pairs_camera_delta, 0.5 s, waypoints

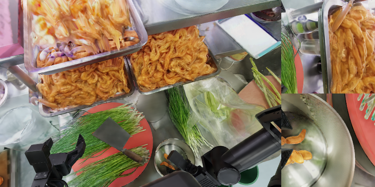R 150 359 891, -32 19 93, 61 -71 36, 30. L -281 162 690, -10 -48 87, 99 -12 4, 103. Camera 1029, 0 -44 -90

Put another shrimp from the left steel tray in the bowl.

R: position x=+15 y=-67 z=-115 rotation rx=+0.8 ry=-2.6 rz=-2.6 grip=+2
